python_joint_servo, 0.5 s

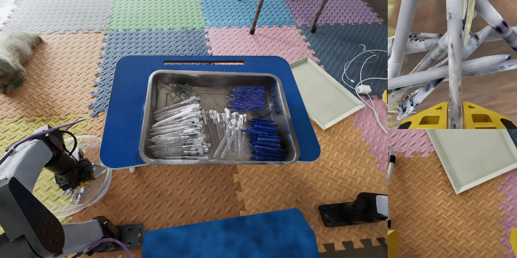R joints -12 77 99 -84 -6 -10, 273 -439 91, 47 2 -88, 1 -100 -1, 93. L joints 26 88 49 -60 0 0, 179 488 -191, -14 -7 -99, 45 -89 1, 8. Camera 20 170 474, 45 -8 -89, -9 -99 5
right.servo_j([-0.209, 1.344, 1.723, -1.469, -0.110, -0.180])
right.gripper.move(0.093)
left.servo_j([0.461, 1.530, 0.853, -1.052, 0.004, -0.003])
left.gripper.move(0.008)

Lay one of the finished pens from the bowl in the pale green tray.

left.servo_j([0.472, 1.466, 1.200, -1.454, 0.007, 0.007])
left.gripper.move(0.000)
